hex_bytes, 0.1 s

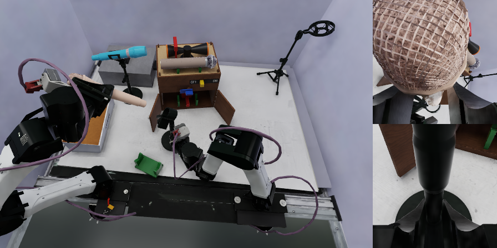R -43 794 442, -48 10 87, 88 -1 48, 17. L -232 471 412, -2 20 98, 61 -78 17, 33. Camera 849, 2 85 53, 100 -2 0

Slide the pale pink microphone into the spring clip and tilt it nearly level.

800800800800800800FFF77E7F481481C80E7ECFFF
